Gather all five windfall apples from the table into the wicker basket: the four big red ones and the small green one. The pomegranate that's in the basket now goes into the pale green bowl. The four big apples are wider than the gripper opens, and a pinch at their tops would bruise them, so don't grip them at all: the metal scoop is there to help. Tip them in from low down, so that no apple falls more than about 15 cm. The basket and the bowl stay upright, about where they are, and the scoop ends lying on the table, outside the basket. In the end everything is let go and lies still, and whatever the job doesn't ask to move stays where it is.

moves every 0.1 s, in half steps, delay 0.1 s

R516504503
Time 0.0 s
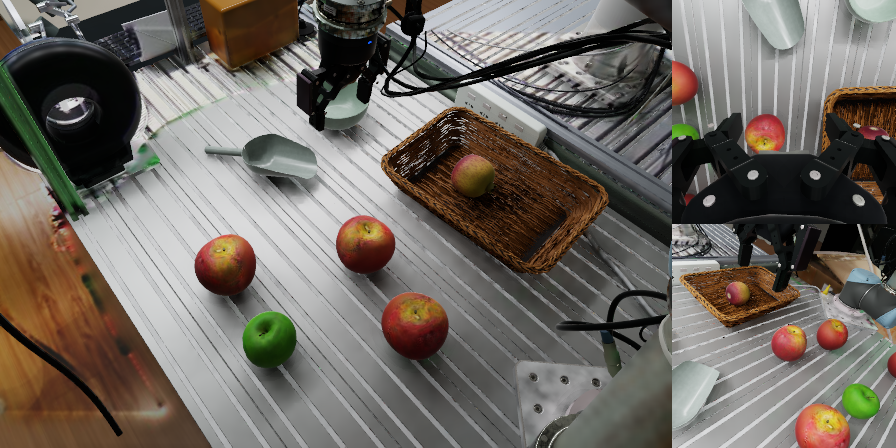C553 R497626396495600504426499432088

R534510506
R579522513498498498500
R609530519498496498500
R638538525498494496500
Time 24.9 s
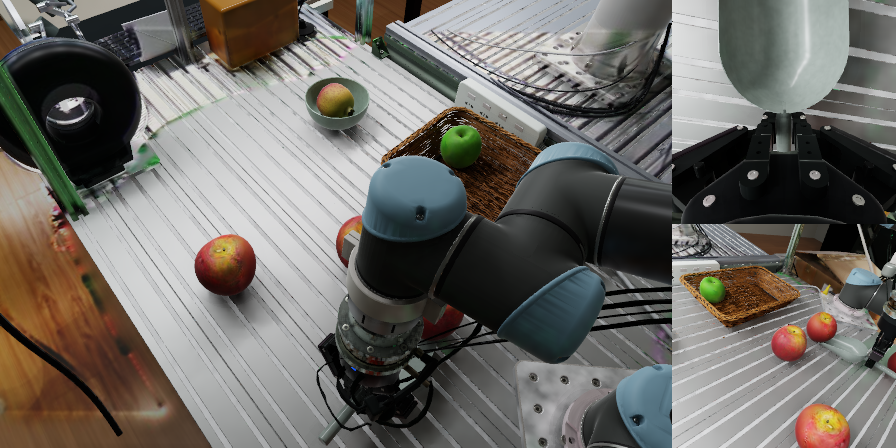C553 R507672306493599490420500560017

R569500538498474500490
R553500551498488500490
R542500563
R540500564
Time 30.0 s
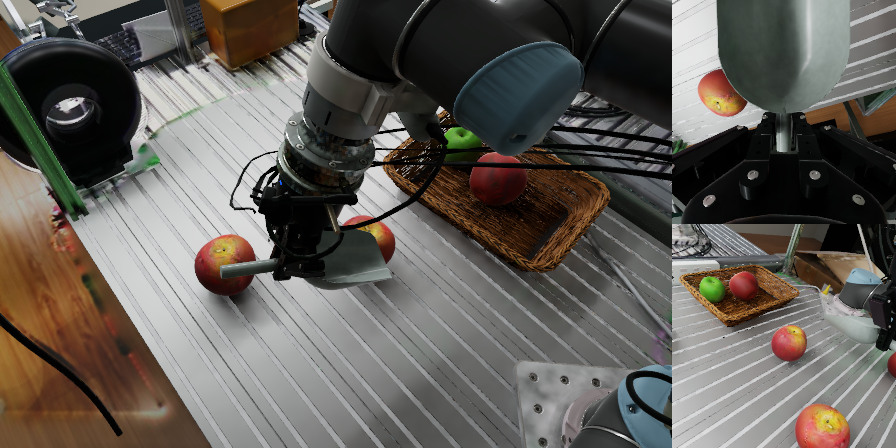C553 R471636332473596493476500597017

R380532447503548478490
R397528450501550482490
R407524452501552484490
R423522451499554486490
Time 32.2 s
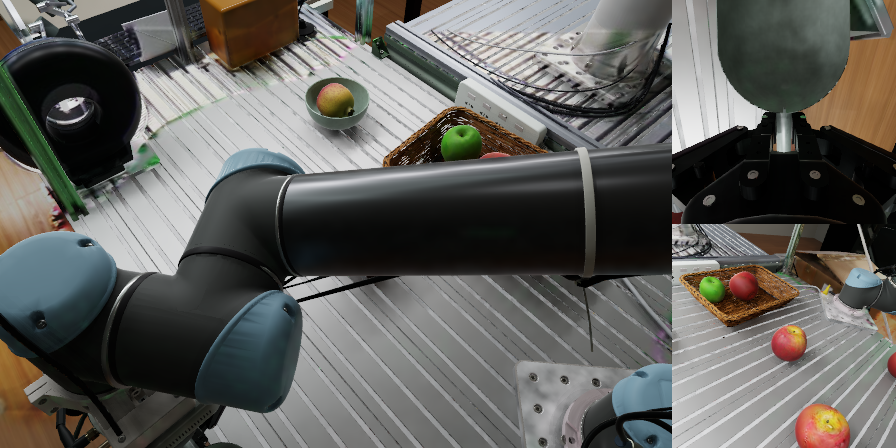C553 R451667289501600499571500570017

R546530459
R557538446
R569540450
R566534466
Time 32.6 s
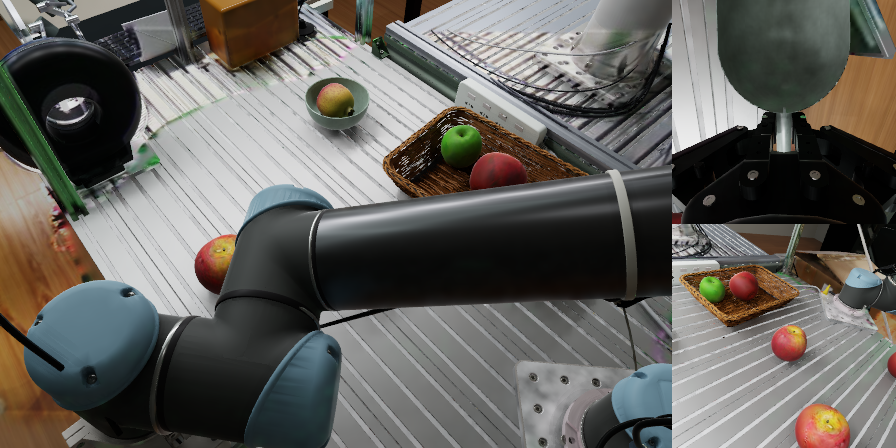C553 R459672282501600499571500570017

R555520488498496500490
R540508501498492500490
R531500510500484500490
R531500510500482500490
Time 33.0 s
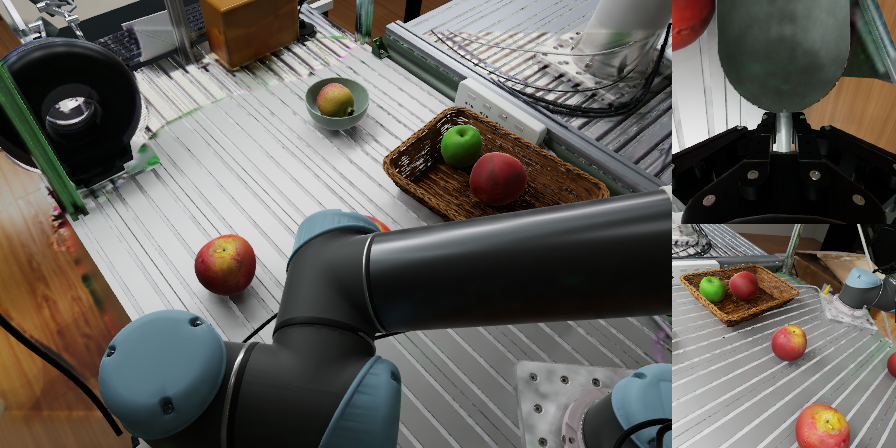C553 R469676280501600498569500573017

R531500512500478500490
R533500512500478500490
R533500512500476500490
R535500514500476500490
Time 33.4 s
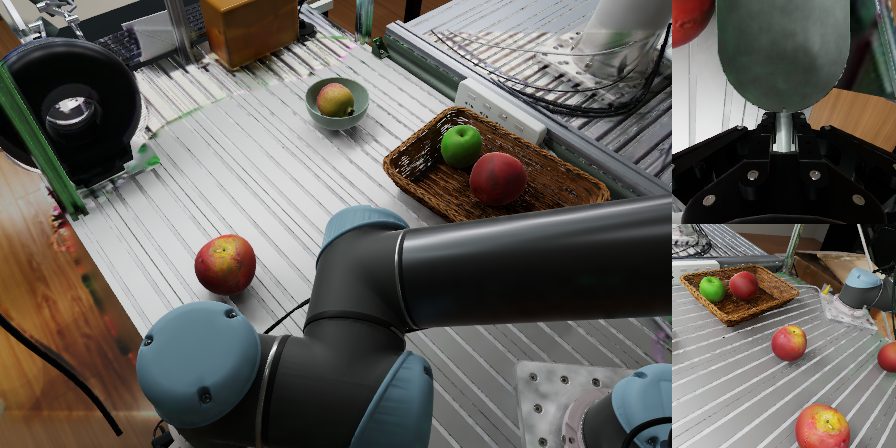C553 R475676282502600499558500581017

R533500516500476500490
R533500516500476500490
R531500520500476500490
R531500520500476500490
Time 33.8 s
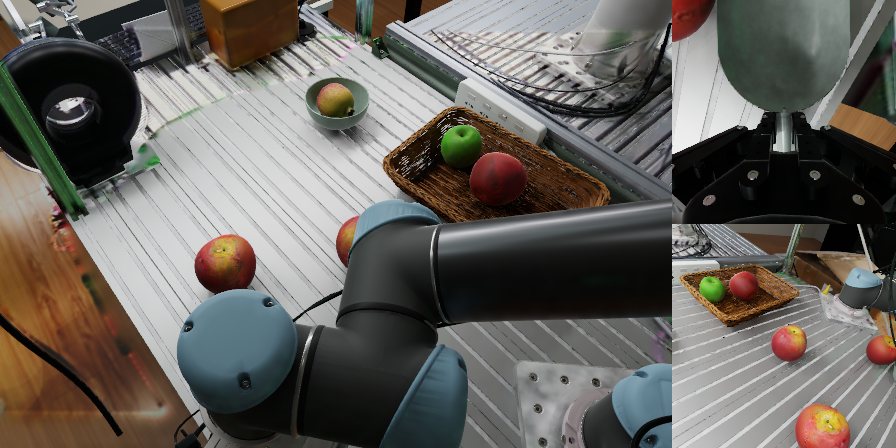C553 R481676285502600499543500590017

R531500522500478498490
R529500522500478498490
R530500524500476500490
R527500522500476500490
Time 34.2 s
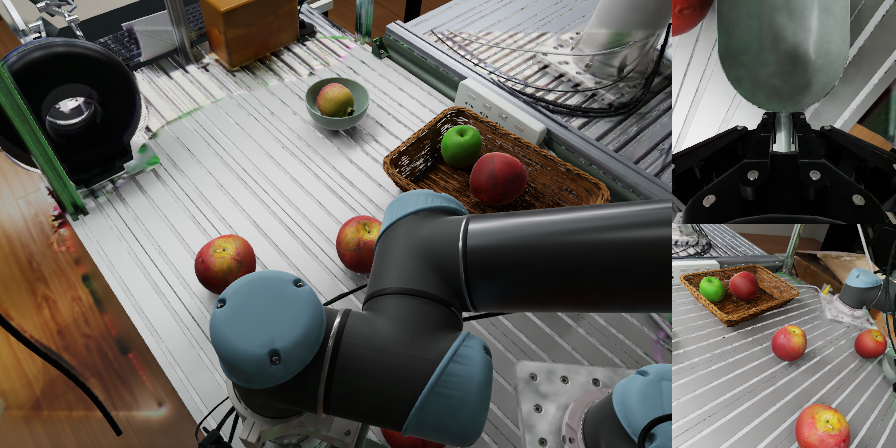C553 R486676288502600499531500595017

R528500524500476500490
R526500526500476500490
R526500528500476500490
R524500529500476500490
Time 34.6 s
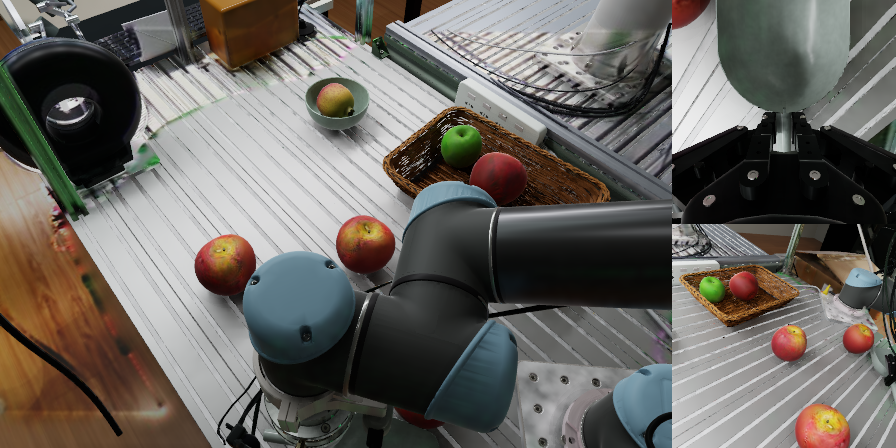C553 R491676293502600500516500599017

R522500529500476500490
R522500529500476500490
R520500525500480500490
R517500521500482500490
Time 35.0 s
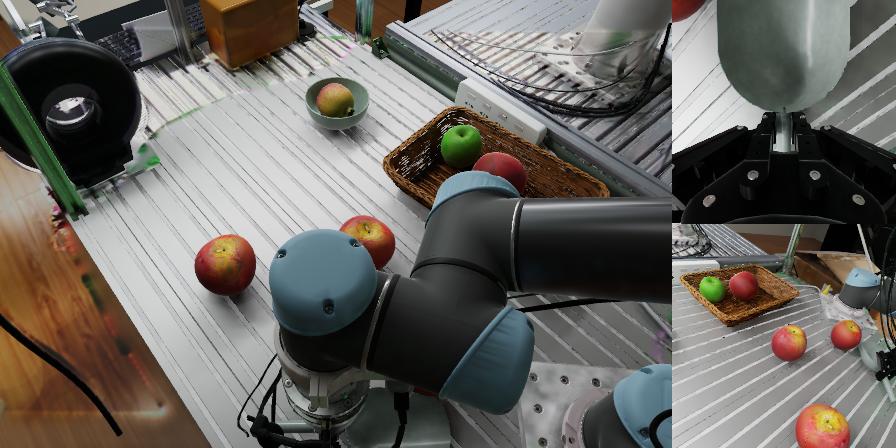C553 R494676298502600500501500600017

R500496500500486500490
R485492481500486502490
R461480446498476506490
R447472427499464510490
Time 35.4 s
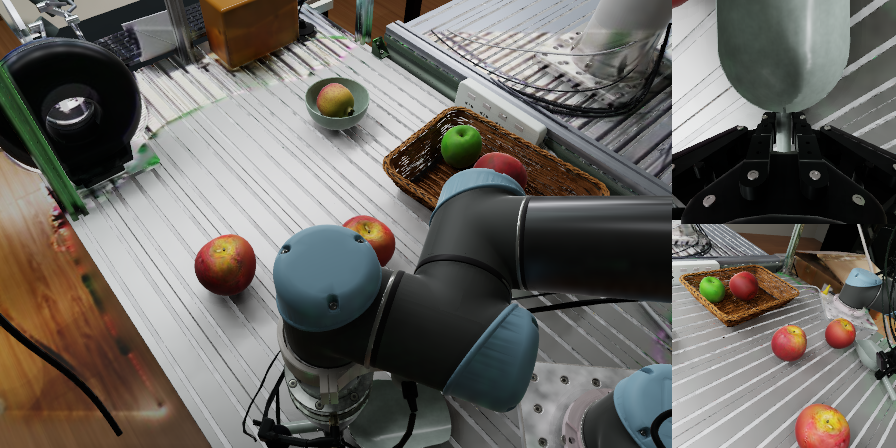C553 R494675297501600500490500600017

R454464413497444512490
R477466415495430512490
R503468426493420512490
R520470437493420512490
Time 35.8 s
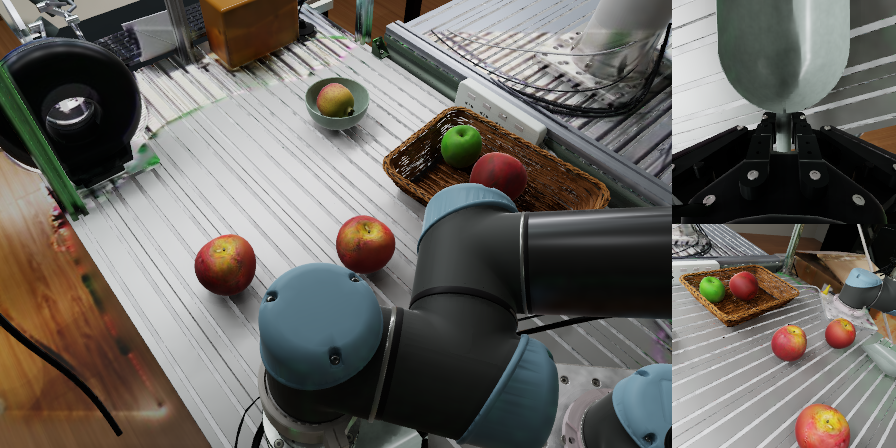C553 R487668281494600496449500586017

R537472452493422510490
R546472459491424509490
R539480476492442504490
R529486486494460504490
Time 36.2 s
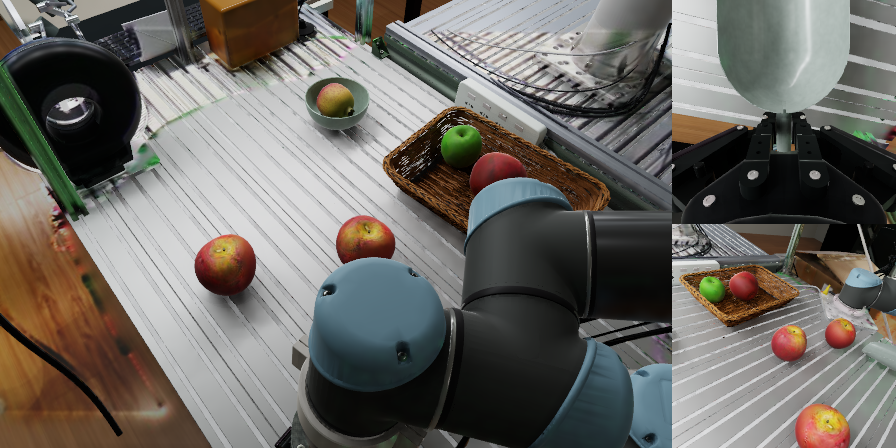C553 R494663274492599488418500558017

R514494495498484502490
R506498498498494500490
R502502500
hold
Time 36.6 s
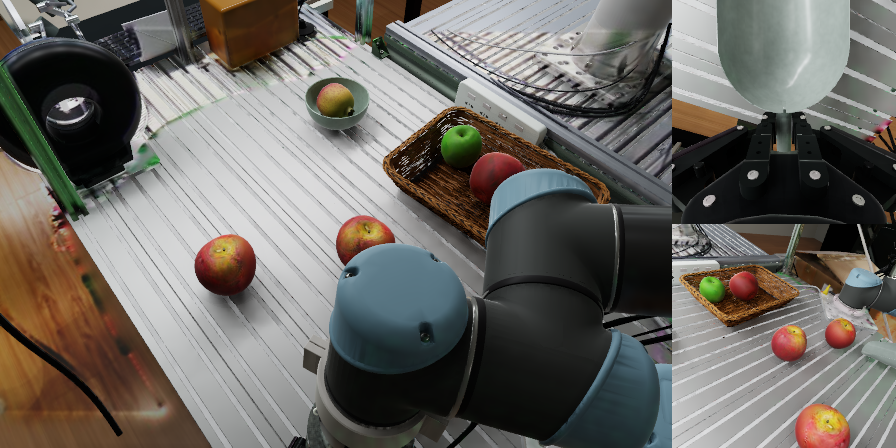C553 R496662273492599485412500547017

hold
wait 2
R518500493500492500490
R535502488500484500490
R575506479498468500490
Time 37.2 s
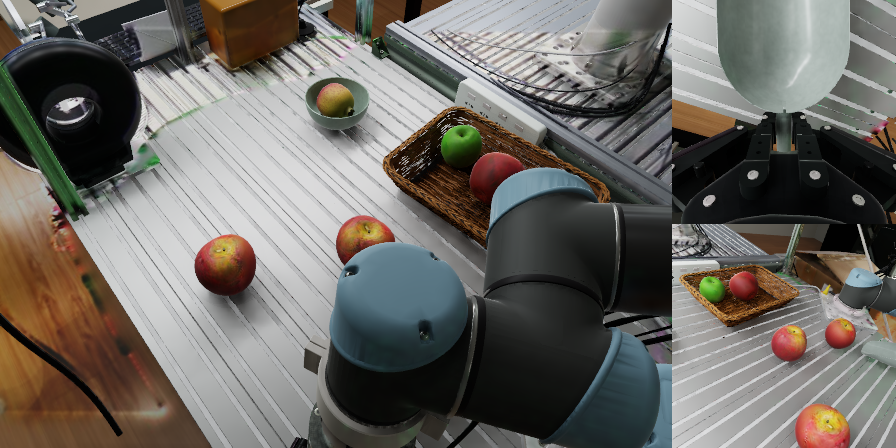C553 R499662272493599485410500543017

R601510476498458500490
R615516477498454502490
R611520481500456502490
R572536495500472500490
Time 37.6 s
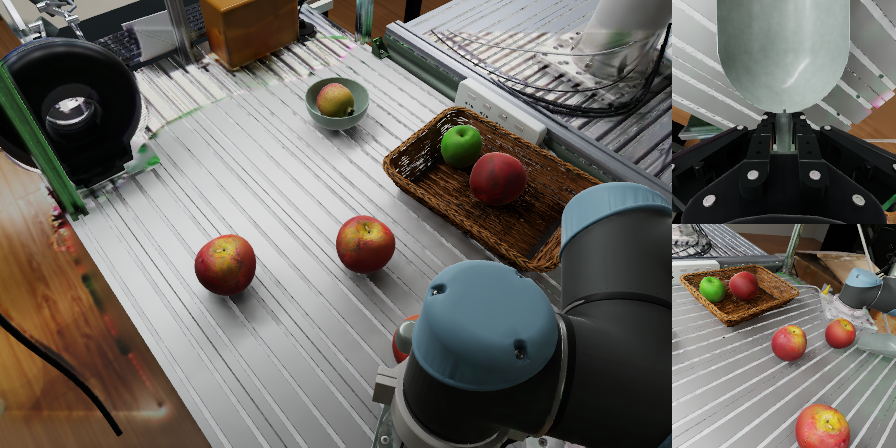C553 R516664268496598483402500521017

R535550508500486500490
R508540534
R507520548498498500490
R508502558496500500490
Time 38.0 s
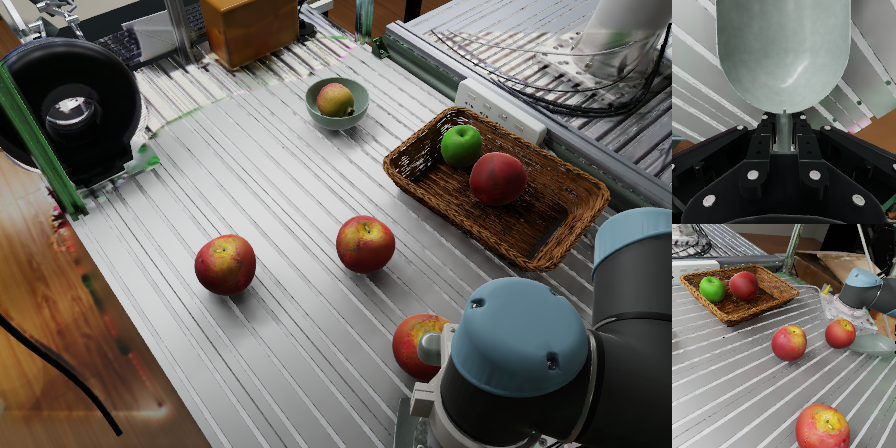C553 R523671272498598482401500511017

R510502558
R518502563498494500490
R526502566498486500490
R527502572498486500490
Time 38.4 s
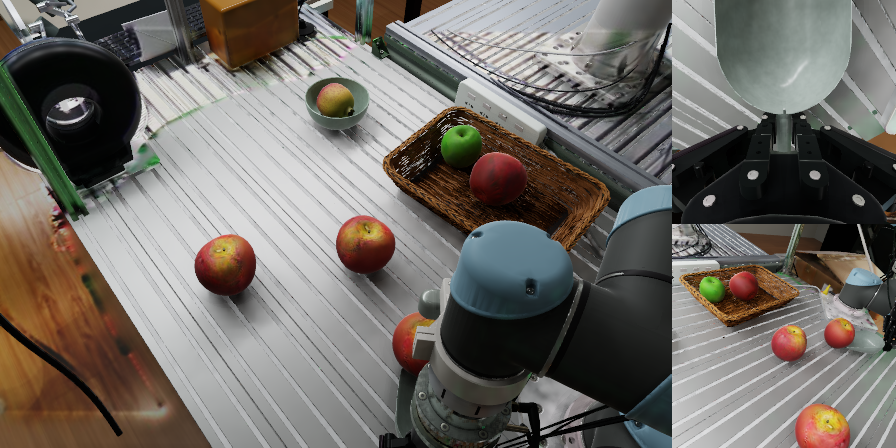C553 R526671284498598480400500508017

R519500573500490500490
R503500574500500500490
R491500575500508500490
R475500576500520500490
